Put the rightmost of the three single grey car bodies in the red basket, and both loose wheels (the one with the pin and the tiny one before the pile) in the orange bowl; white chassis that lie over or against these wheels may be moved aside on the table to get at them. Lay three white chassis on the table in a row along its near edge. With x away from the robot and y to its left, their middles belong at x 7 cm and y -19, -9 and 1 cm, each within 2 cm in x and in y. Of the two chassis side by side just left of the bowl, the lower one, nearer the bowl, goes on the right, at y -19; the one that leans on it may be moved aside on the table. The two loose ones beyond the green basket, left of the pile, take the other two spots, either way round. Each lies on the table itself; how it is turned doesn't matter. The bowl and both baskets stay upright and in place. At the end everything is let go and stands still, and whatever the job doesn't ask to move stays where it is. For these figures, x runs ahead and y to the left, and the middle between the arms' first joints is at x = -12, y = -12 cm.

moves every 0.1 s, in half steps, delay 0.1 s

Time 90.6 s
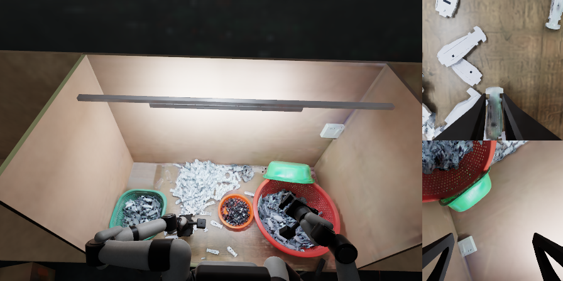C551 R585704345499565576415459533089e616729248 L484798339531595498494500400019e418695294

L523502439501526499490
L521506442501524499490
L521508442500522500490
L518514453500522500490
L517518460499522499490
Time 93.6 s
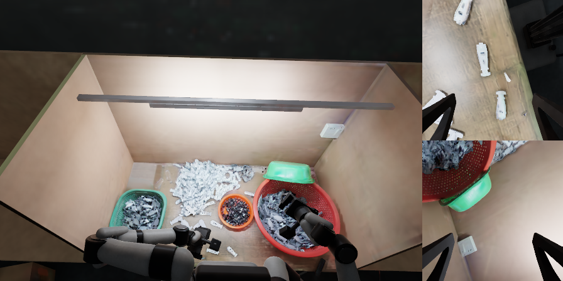C551 R585704345499565576415459533089e616729248 L500785320530595490467501406087e420686295

hold
hold
hold
hold
hold
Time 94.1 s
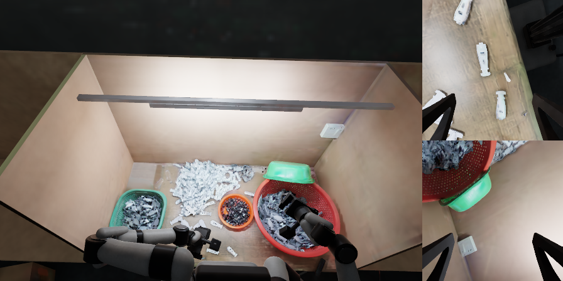C551 R585704345499565576415459533089e616729248 L500785320530595490467500406087e420686295

hold
hold
hold
hold
hold
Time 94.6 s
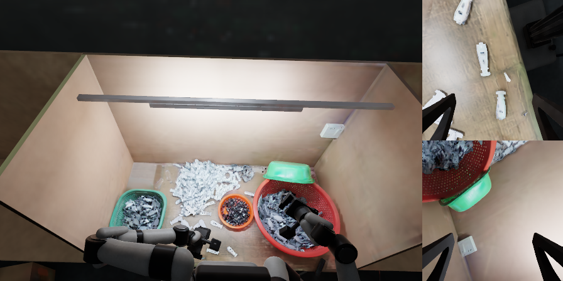C551 R585704345499565576415459533089e616729248 L500785320530595490467500406087e420686295

done
